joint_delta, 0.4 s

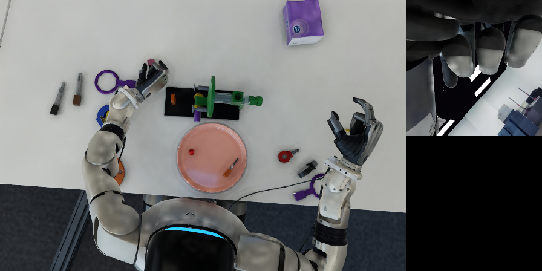R joints 18 -54 -20 -22 17 9 -19, 302 -279 269, 80 56 -20, -57 62 -53, 39, tips -15 -71 126, -14 -123 125, -1 -82 78, 13 -84 74, 29 -88 66. L joints -40 35 -75 58 91 33 37, 419 173 34, 80 24 -55, 29 -96 0, 33, tips 20 67 134, 18 113 133, 20 80 83, 32 82 74, 44 86 63. Camera 132 -11 899, 12 2 -99, 13 -99 0

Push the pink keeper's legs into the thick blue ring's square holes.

R500500500500500500500501t500500500i500500500r500500500 L474395536716466485621498t500500500i500500500m500500500
